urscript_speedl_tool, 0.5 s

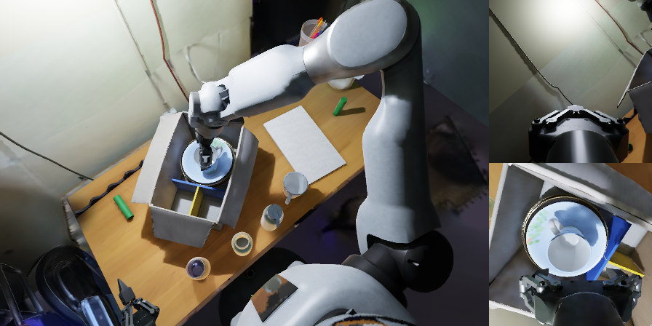R -150 781 354, -27 96 -5, 20 1 -98, 102. L -299 672 -26, -57 -10 82, 58 66 48, 0. Camera 963, 0 92 39, 100 0 0

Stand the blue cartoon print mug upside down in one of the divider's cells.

speedl(in_tool([0.023, -0.015, 0.009, -0.04, 0.02, -0.10]), a=5) # right
rq_move(1) # right
speedl(in_tool([0.000, 0.000, 0.000, 0.00, 0.00, 0.00]), a=5) # left
rq_move(255) # left
